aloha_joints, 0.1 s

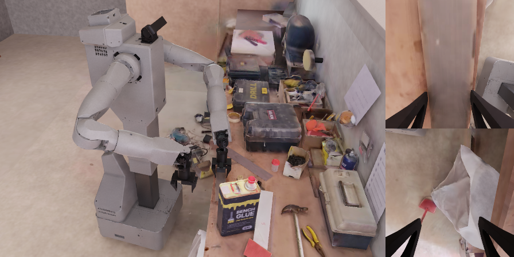R joints -47 -83 74 108 6 -19 65, 430 -447 82, 0 0 -100, 99 13 0, 76. L joints 78 -1 -111 -64 70 54 16, 565 -237 29, 5 -17 -98, -98 -20 -1, 56. Torso joints -249. Base. Head 0 52. Camera 840 -1626 1298, -25 79 -56, 95 30 0
[1.357, -0.024, -1.945, -1.113, 1.214, 0.946, 0.276, 0.63, -0.829, -1.446, 1.297, 1.893, 0.109, -0.330, 1.136, 0.85, -0.249, 0.000, 0.000, 0.000, 0.000, 0.913]

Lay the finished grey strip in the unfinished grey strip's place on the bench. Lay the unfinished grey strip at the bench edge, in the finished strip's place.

[1.345, -0.028, -1.945, -1.101, 1.203, 0.946, 0.280, 0.17, -0.828, -1.447, 1.297, 1.895, 0.107, -0.330, 1.135, 0.86, -0.249, 0.000, 0.000, 0.001, 0.000, 0.914]
